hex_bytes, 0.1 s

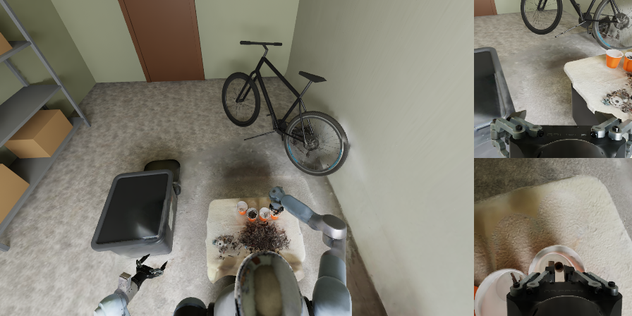R 255 1309 670, 12 98 13, 95 -8 -29, 14. L -413 1118 329, 26 56 79, 95 0 -32, 103. Camera 1356, -1 74 67, 100 1 0

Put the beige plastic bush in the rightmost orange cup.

80080E7FB800800800FFF800800800800800800000
